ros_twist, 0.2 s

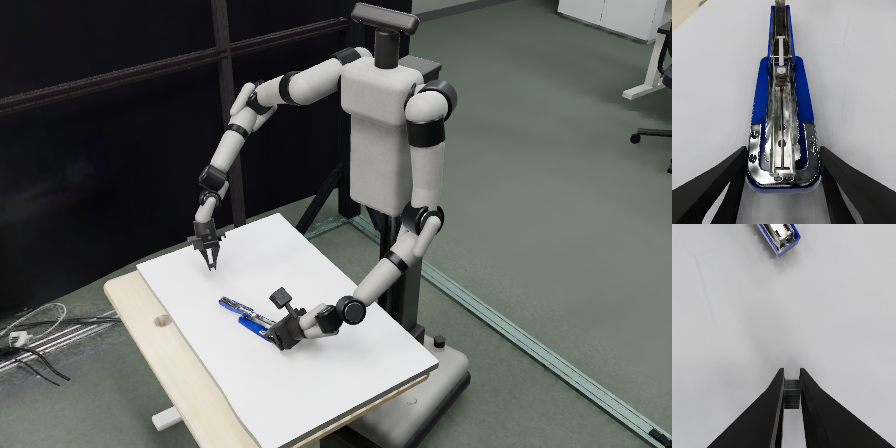R 404 -314 54, 21 35 -91, 84 -53 -1, 12. L 460 -20 17, 0 -82 -57, -100 1 -1, 56. Base. Camera 1396 920 1255, -65 -51 -56, -62 78 0

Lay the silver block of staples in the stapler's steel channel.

right_twist: {linear: {x: 0.005, y: 0.139, z: 0.032}, angular: {x: 0.26, y: -0.07, z: 0.39}}
right_gripper: {position: 0.000}
left_twist: {linear: {x: 0.000, y: 0.000, z: 0.000}, angular: {x: 0.00, y: 0.00, z: 0.00}}
left_gripper: {position: 0.016}
cmd_vel: {linear: {x: 0.000, y: 0.000}, angular: {z: 0.00}}
